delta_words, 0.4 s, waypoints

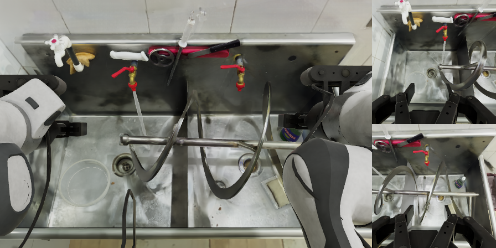R 261 531 287, -2 88 47, 100 2 0, 65. L -275 539 271, 0 89 46, 100 0 0, 65. Camera 1250, 0 88 47, 100 0 0

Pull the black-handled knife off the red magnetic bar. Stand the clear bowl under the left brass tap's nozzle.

R left 20 down 27 away 110 tipnear 6 cw 22 tipleft 11 close 27 L left 67 down 157 away 33 tipnear 11 cw 18 tipleft 5 close 14
